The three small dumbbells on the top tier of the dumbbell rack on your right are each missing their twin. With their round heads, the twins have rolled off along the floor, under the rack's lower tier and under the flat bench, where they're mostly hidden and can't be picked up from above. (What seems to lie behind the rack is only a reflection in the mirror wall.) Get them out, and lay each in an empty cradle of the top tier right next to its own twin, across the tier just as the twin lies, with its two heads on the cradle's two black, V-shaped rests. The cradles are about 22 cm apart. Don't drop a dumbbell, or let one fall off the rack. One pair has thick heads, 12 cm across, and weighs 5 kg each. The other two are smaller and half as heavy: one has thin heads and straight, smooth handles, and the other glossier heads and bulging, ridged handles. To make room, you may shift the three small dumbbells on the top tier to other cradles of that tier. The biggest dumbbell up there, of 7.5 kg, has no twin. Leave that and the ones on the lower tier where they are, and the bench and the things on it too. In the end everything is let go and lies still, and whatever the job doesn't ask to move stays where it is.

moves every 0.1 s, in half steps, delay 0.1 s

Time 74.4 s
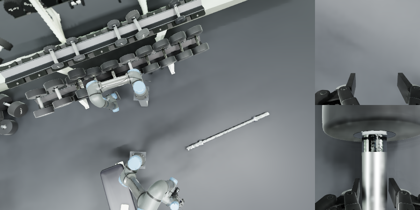C578 R344999392507595531547525415043 L544969125510598514440517422062

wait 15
R500500500500500500491
R500500500500500500491
R500500500500500500492
hold
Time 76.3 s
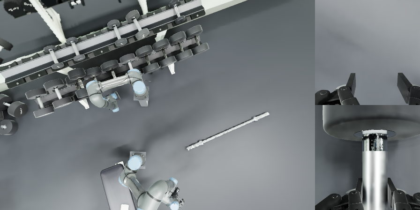C578 R344999392507595531547524415035 L544969125510598514440517422062

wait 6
R500498500500500500494
R500498500500500500494
R500500500500500500494
hold
